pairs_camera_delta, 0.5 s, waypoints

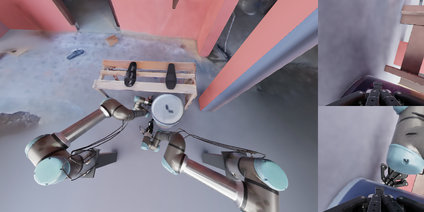R -73 161 1140, 22 -74 63, -16 -67 -73, 0. L 18 0 1229, 89 27 36, 45 -54 -71, 0. Camera 1178, -1 -38 -92

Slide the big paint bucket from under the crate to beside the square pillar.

R: position x=+3 y=-1 z=+6 rotation rx=+0.0 ry=+0.6 rz=+1.1 grip=-1 | L: position x=+0 y=+2 z=-1 grip=+1
